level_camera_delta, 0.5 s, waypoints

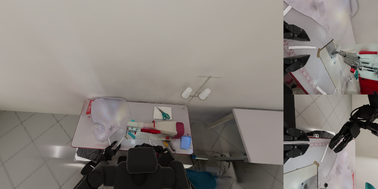R -35 1249 106, -84 54 6, 8 0 100, 9. L -209 1274 144, 48 54 69, 82 0 -57, 40. Camera 1325, 2 88 48, 100 -2 0

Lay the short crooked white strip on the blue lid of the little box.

R626494513486559513491 L500500500500500500501
